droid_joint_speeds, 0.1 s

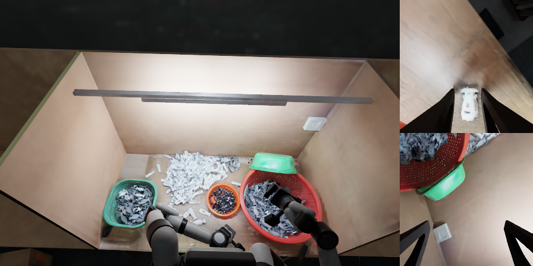R joints 49 67 125 -142 25 -41 -84, 277 -264 418, 77 1 -64, 33 85 41, 89. L joints -40 16 -104 -119 -50 66 -74, 178 -80 16, 0 0 -100, -73 68 0, 31. Camera -91 66 1234, 63 -1 -77, 1 -100 2

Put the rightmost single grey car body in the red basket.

[0.00, 0.00, 0.00, 0.00, 0.00, 0.00, 0.00, 0.01, -0.09, 0.01, -0.02, -0.11, 0.00, 0.07, -0.07, 0.64]
